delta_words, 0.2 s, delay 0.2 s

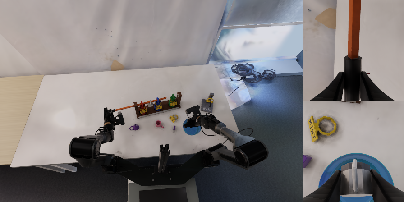R 234 943 414, -17 90 40, 92 0 39, 36. L -289 906 464, -15 43 89, 11 90 -42, 20. Camera 1031, -2 86 52, 100 3 0

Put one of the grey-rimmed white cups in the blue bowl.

R right 4 down 2 near 4 tipnear 1 cw 1 tipright 1 close 6 L right 0 tipaway 0 close 20
